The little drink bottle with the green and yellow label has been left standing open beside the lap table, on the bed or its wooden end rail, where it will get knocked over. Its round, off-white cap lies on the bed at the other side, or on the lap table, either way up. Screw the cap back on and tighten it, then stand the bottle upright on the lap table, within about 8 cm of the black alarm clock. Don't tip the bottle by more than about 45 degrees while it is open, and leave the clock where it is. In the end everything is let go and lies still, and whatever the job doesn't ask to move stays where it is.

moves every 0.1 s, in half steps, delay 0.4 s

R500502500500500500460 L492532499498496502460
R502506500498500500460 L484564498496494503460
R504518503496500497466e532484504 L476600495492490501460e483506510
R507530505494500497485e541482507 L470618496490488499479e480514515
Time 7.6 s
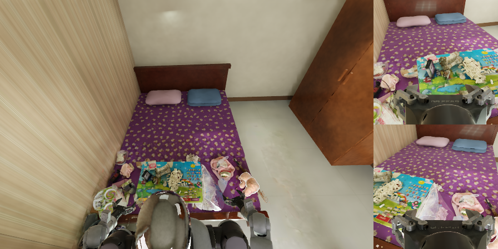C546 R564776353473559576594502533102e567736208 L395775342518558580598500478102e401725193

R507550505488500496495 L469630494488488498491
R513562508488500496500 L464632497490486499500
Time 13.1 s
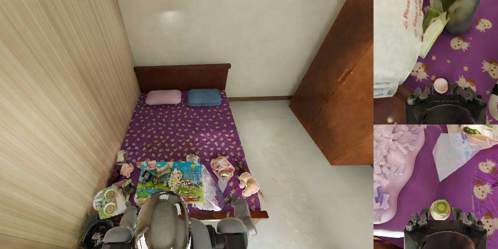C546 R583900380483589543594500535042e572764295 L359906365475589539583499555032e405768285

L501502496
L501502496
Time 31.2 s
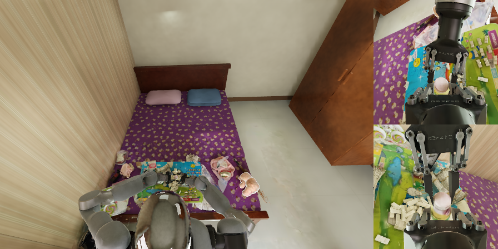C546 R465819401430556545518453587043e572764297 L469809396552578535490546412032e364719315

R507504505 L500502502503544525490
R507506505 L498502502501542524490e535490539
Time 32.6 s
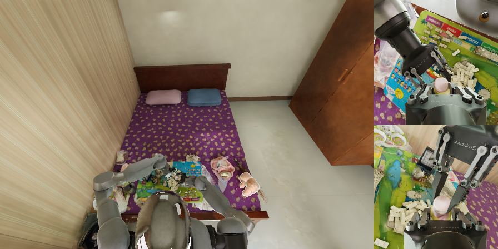C546 R463818401429555545518453586043e572764297 L468809395533594506419531451032e378708334

R508508501 L496498497
R508510501
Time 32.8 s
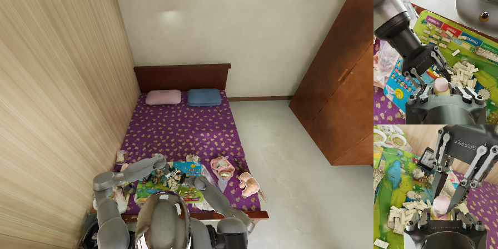C546 R463818400429555545518453586043e572764297 L468809395532594506419531451032e378708334

R508510501
R508510501
R508510501
R510510503
R510510503
R510510501
R510510501
R510510503
R510510503498502498524
R510510501498502498524
R504502501500502500518
R494496497500500500505 L504498503
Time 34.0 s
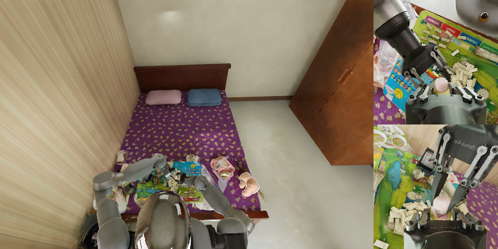C546 R463818400429555545518453586043e572764297 L468809395532594506419531451032e378708334

R493498495 L504498503
R492498497
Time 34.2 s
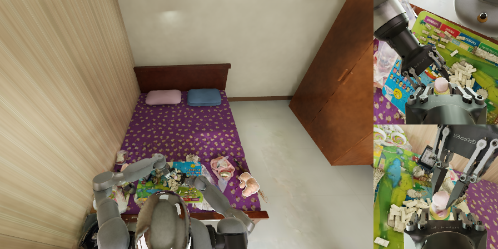C546 R464819401430556545518453586055e572764297 L467809394532595506419530451032e378708334

R496498499
hold
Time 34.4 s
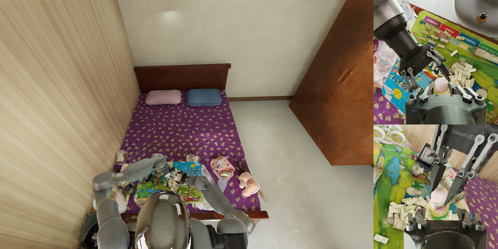C546 R465819401431556546519453586066e572764297 L467809394532595506419530450032e378708334

hold
R524480483
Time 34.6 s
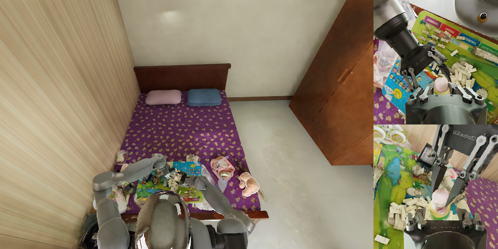C546 R465819401431556545518453586066e572764297 L468809394532595506419530451032e378708334

R549460468
R587456467 L468498498
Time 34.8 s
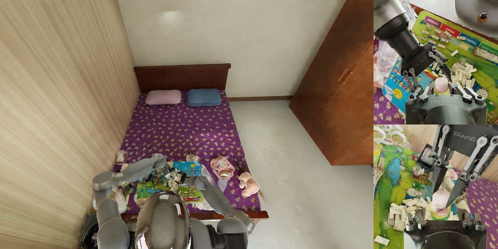C546 R464819401431556545518453586066e572763296 L468809394532595506419531451032e378708334

R607458470 L434498495
R605472482 L394498494492488499490
R584480487 L383496487484480496490
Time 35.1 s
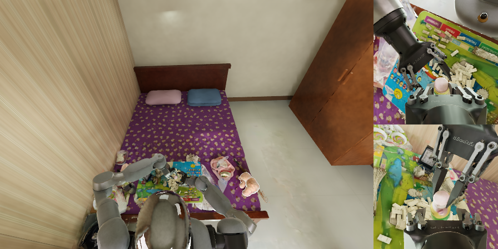C546 R469816398431556545518453587066e577762294 L468809394532595506419531451032e377708334

R545492494 L370496491473468494490e454506452
R516500498 L370496493463458493490e469514462
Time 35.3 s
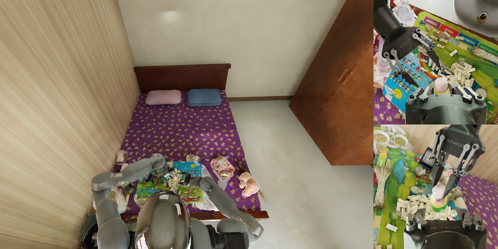C546 R476812395430556545518453587066e582760290 L464808394532594506419531451032e375707332

Re495506493 L370498495460454495490
L365498496460456499490
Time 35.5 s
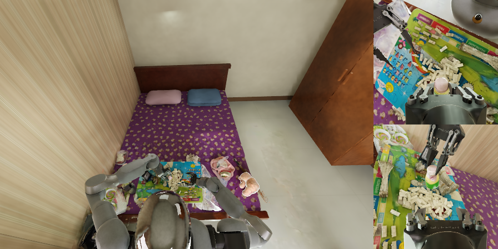C546 R488809393430556545518453586066e590755286 L450808392534594502423529444032e368706326

L367502497466462502490
L367508501471468502490
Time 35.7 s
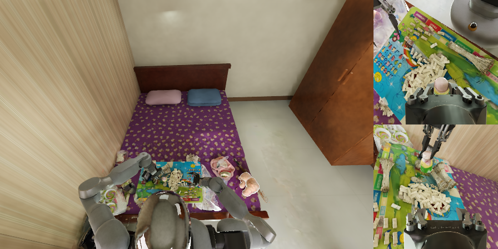C546 R490808394431556545518453586066e592754285 L441807391536593496430524433032e365706323

L406546510484480502490
L443586521494490501490
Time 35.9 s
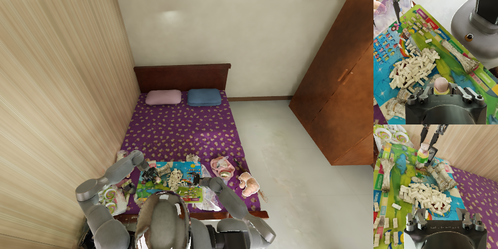C546 R490809393431556545518453586066e591755285 L425807389539591486444511418032e363707321

L484582512
L487560510
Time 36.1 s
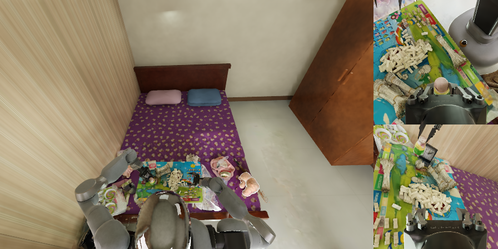C546 R490809393431556545518453586066e591755285 L412807389541589480454502411032e364707321

L491536509
L494530503
